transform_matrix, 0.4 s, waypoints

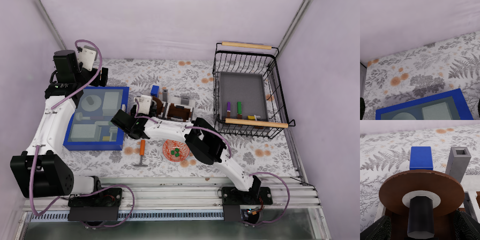R 367 109 124, 90 -19 -40, -20 -98 1, 51. L 427 306 307, 88 -7 -47, -18 -97 -19, 94. Camera -165 8 937, 50 -4 -87, -2 -100 4
right matrix: 0.395 -0.202 0.896 0.367 -0.069 -0.979 -0.190 0.109 0.916 0.013 -0.401 0.124; gripper: 0.051
left matrix: 0.445 -0.177 0.878 0.427 -0.253 -0.965 -0.066 0.306 0.859 -0.192 -0.474 0.307; gripper: 0.094

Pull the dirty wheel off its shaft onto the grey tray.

right matrix: 0.389 -0.210 0.897 0.383 -0.078 -0.978 -0.195 0.107 0.918 0.006 -0.397 0.105; gripper: 0.052
left matrix: 0.443 -0.177 0.879 0.427 -0.253 -0.965 -0.066 0.306 0.860 -0.192 -0.473 0.307
